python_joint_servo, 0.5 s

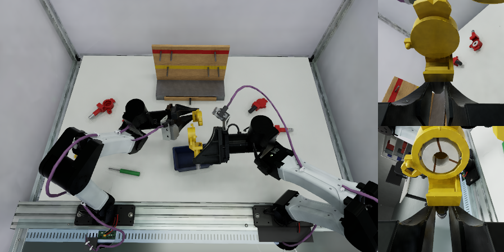R joints 40 60 29 28 -53 55, 116 -5 244, -6 100 -4, 54 0 -84, 17. L joints -29 90 36 64 57 43, 288 -4 219, 6 -99 8, -64 -10 -76, 17. Camera -174 16 938, 50 0 -87, 1 -100 0
right.servo_j([0.703, 1.050, 0.513, 0.488, -0.924, 0.960])
right.gripper.move(0.017)
left.servo_j([-0.511, 1.574, 0.620, 1.113, 0.992, 0.746])
left.gripper.move(0.017)

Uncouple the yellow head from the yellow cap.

right.servo_j([0.729, 1.002, 0.458, 0.463, -0.884, 0.966])
right.gripper.move(0.000)
left.servo_j([-0.482, 1.598, 0.641, 1.135, 1.023, 0.740])
left.gripper.move(0.000)
